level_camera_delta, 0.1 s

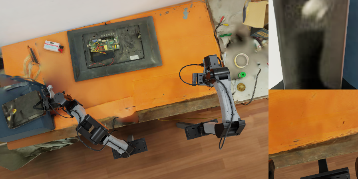R 378 1231 185, -1 100 0, 100 1 -3, 98. L -539 1271 47, -97 8 -21, 10 99 -5, 37. Camera 1408, 0 99 11, 100 0 0

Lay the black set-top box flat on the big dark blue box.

R500500500500500500499 L494499521502516501463
